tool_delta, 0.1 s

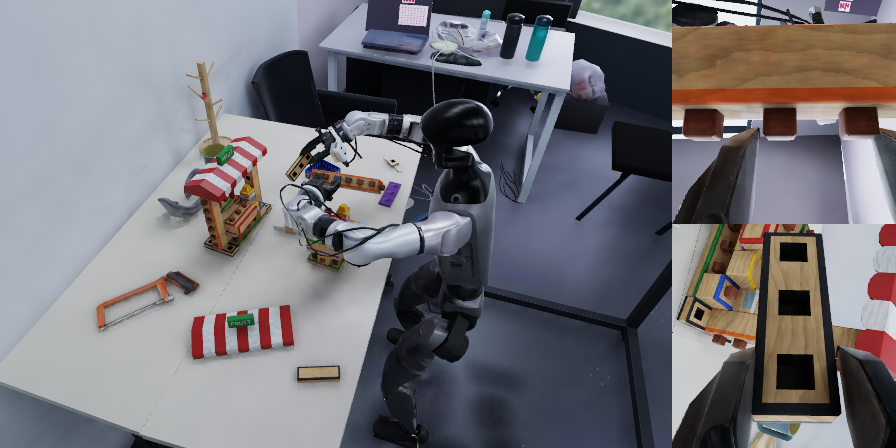R -84 770 1061, -83 44 -34, -45 -89 -7, 31. L -16 736 929, 45 10 89, -89 16 43, 45. Camera 972, 0 70 72, 100 0 0

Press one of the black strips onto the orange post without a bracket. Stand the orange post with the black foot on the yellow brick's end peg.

R532515515516514464488 L500500500500500500487
